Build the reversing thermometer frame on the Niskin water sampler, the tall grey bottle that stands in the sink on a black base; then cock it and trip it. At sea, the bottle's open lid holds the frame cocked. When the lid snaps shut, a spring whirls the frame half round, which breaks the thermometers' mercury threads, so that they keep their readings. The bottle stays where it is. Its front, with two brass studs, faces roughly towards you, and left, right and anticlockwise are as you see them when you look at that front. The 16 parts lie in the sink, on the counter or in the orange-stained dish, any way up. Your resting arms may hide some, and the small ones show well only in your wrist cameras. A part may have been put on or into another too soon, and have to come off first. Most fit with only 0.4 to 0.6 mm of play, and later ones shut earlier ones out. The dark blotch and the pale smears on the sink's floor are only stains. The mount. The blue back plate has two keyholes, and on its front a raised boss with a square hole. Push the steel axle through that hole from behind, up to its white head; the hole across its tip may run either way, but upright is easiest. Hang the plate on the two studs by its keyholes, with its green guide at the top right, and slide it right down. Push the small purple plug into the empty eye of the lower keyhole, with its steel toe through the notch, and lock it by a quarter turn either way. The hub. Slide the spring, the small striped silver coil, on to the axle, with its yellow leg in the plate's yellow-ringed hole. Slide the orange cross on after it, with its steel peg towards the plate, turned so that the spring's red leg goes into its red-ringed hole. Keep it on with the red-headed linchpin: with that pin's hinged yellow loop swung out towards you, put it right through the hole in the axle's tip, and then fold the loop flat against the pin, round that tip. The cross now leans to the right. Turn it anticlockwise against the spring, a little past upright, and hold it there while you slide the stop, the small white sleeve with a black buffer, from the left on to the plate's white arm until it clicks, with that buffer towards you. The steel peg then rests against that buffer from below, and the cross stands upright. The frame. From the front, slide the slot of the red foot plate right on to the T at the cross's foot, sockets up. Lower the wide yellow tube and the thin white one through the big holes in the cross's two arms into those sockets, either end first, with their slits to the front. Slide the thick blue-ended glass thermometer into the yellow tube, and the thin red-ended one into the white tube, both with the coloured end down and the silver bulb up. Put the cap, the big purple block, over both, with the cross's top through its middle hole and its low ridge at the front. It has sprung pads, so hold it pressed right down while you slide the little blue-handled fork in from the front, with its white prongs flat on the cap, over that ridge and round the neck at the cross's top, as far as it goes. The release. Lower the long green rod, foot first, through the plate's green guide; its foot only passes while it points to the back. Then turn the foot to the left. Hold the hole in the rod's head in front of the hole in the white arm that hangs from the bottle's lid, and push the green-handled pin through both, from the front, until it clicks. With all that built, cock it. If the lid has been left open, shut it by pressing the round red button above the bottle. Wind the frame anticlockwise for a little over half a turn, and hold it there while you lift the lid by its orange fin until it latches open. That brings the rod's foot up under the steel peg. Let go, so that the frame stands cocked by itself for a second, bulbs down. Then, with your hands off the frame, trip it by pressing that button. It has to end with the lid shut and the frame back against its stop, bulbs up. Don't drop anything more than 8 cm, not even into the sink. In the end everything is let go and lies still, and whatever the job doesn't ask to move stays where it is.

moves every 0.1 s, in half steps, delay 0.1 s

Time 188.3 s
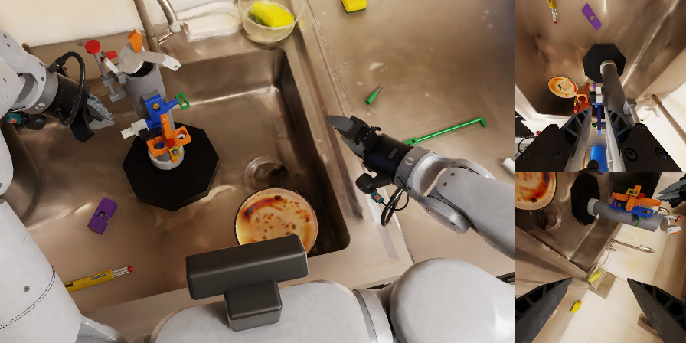C564 R550717371443539572444417501082e619648269 L438699373543587522454500589018e433597299

R702572413498532448500e468436365
R698556397495528441500e454424378
R689534386491522439500e443414393
R675514383489518441500e433408410
R659498383489514441500e428410430
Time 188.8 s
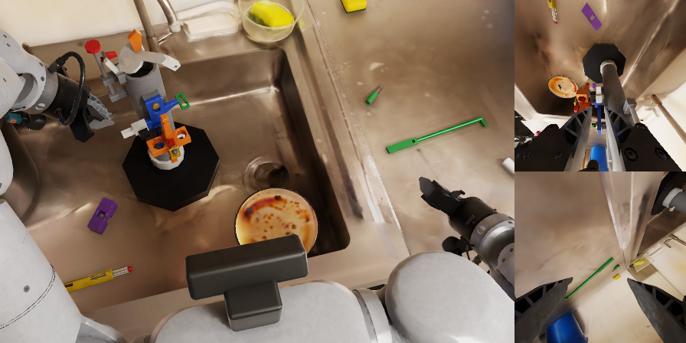C564 R592727348480560578414452515082e610634244 L438699373543587522454500589018e433597299

R638484387487508445500e426414445
R617474398486506451500e429422460
R596468412488504457500e434432472
R574468428487502465500e443446483
R553474448490500475500e457460490
